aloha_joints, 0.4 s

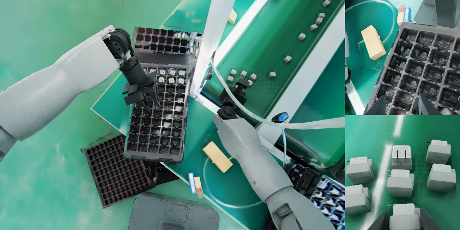R joints -43 -18 73 50 -79 7 -45, 774 -142 -20, 81 -26 -53, -31 -95 0, 29. L joints 73 45 -91 -74 39 -47 92, 562 164 245, -54 -52 -66, -42 85 -32, 30. Camera 404 68 918, 20 5 -98, 19 -98 -1
[1.283, 0.782, -1.585, -1.300, 0.683, -0.817, 1.602, 0.34, -0.747, -0.314, 1.283, 0.867, -1.387, 0.115, -0.778, 0.32]

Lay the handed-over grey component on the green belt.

[1.283, 0.782, -1.585, -1.300, 0.684, -0.817, 1.602, 0.35, -0.746, -0.326, 1.283, 0.889, -1.385, 0.110, -0.780, 0.34]
